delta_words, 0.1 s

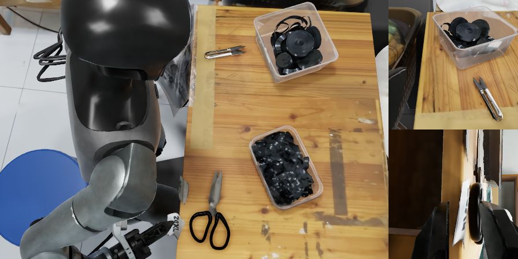R -56 846 34, 82 23 53, 29 -96 -2, 21. L -19 671 527, 96 24 -14, -14 -1 -99, 82. Camera 853, 0 96 29, 100 0 0

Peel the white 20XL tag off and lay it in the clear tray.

R right 3 away 1 tipright 1 close 10
